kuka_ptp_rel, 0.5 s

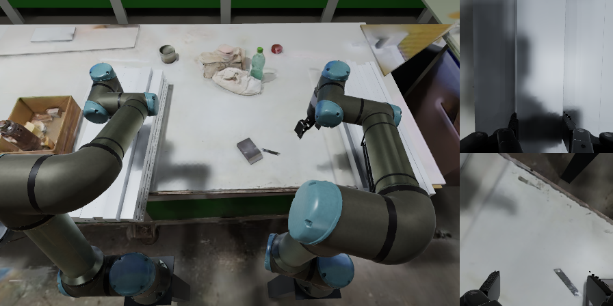R joints 73 -91 107 -107 -90 -46, 490 -312 222, 0 0 -100, -50 87 0, 87. L joints 88 -74 99 -115 -91 1, 576 414 147, -1 0 -100, 4 100 0, 46. Camera -103 35 1059, 52 -3 -86, -4 -100 2

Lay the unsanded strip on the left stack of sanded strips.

R: GRIP(87.6)
L: PTP_REL {A1 0.04, A2 -0.01, A3 -0.01, A4 -0.05, A5 -0.09, A6 0.00}
L: GRIP(73.9)
